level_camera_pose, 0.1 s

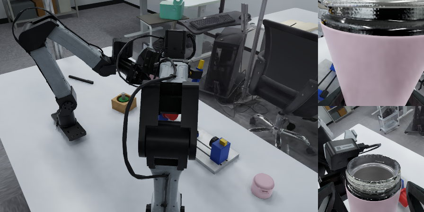R 8 393 813, -19 38 90, 95 31 7, 89. L -11 453 804, 70 5 -71, -61 -49 -63, 62. Camera 692, 0 56 83, 100 0 0
R502598453481538590595531507089 L497613451570505429439451437062

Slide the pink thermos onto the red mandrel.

R502598454482538591595531506090 L497613451570505429439451437022
